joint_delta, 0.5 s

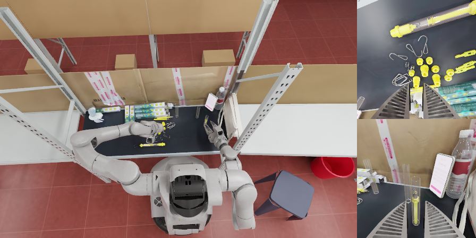R joints -107 -9 6 -132 4 -30 15, 485 -201 103, 87 23 -42, 26 -97 0, 33. L joints -17 67 117 -130 65 -20 -48, 481 142 95, 46 -17 -87, 30 95 -3, 25. Camera -173 45 1453, 46 -2 -89, -5 -100 0

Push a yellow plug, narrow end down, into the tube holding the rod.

R500500500500500500500502 L506470494549456478481501
